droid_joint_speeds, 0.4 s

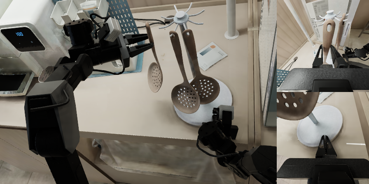R joints 53 159 -86 -37 -30 39, 435 91 23, 85 25 -45, 12 -95 -30, 0. L joints 9 122 -95 4 -67 37, 479 246 364, 49 -85 -21, -87 -45 -19, 23. Camera -5 4 871, 50 36 -79, 22 -93 -29

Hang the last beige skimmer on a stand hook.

[0.00, 0.00, 0.00, 0.00, 0.00, 0.00, 1.00, -0.05, 0.00, 0.07, -0.11, 0.06, -0.06, 1.00]
